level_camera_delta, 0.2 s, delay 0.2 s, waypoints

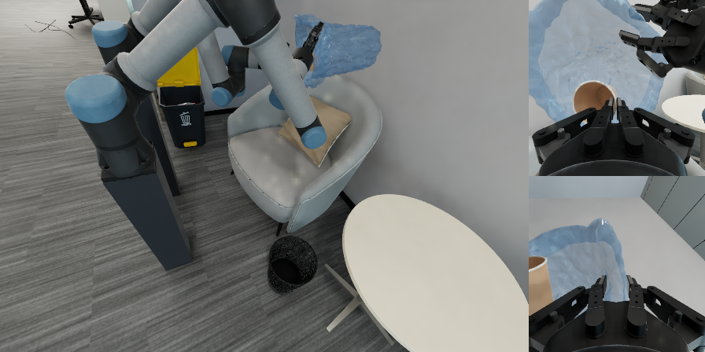R 205 173 850, 42 -52 74, -1 -82 -57, 32. L 165 298 911, 100 -3 -7, -6 19 -98, 5. Camera 1242, 8 74 67, 99 -11 0

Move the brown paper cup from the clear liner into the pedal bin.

R500500500499500500468 L390498505515509511495
